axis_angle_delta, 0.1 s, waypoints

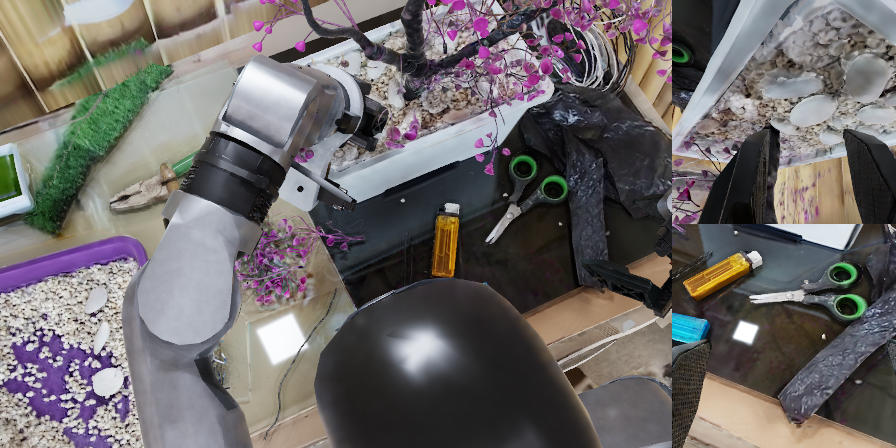R 165 -274 105, 75 34 -57, 39 -92 -3, 82. L 357 -93 145, 33 -50 -80, 82 58 -3, 35. Camera -8 82 761, 39 -16 -90, -39 -92 0

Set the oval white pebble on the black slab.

right position: 0.0 0.0 0.0
left position: 0.3 0.1 0.2; rotation: 0.26 -0.84 0.47 1.4; gripper: 3.5
